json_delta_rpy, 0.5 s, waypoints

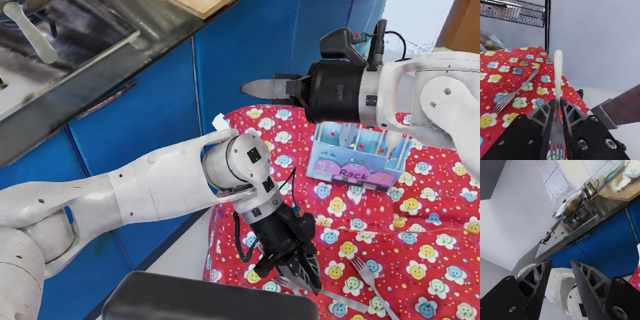R 433 30 409, 19 94 -27, 65 -33 -68, 32. L 294 -103 116, -49 -61 -63, -85 50 17, 8. Camera -15 -31 849, 60 10 -79, 17 -99 0

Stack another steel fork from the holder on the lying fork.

{"right": {"position": {"x": -0.1, "y": 0.1, "z": 0.3}, "rotation": {"roll": 0.0, "pitch": 0.0, "yaw": 0.1}}, "left": {"position": {"x": 39.6, "y": 52.1, "z": -60.4}, "rotation": {"roll": 22.6, "pitch": -22.4, "yaw": -23.4}, "grip": 0.01}}
